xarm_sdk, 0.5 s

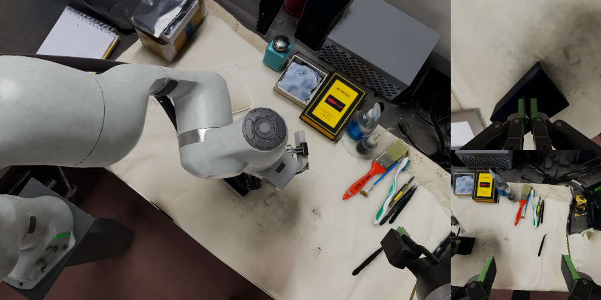R 352 -358 388, 47 0 -88, 1 -100 0, 87. L 375 -56 75, 0 1 -100, -78 -62 -1, 9. Camera 212 -93 997, 18 11 -98, 52 -85 0
right.set_servo_cartesian([351.7, -358.1, 387.9, 179.7, -28.3, 0.6])
right.set_gripper_position(847)
left.set_servo_cartesian([375.4, -55.8, 75.0, -179.5, 0.4, -51.6])
left.set_gripper_position(87)

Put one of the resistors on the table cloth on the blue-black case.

right.set_gripper_position(848)
left.set_servo_cartesian([367.9, -42.3, 73.7, -180.2, 0.0, -10.8])
left.set_gripper_position(0)
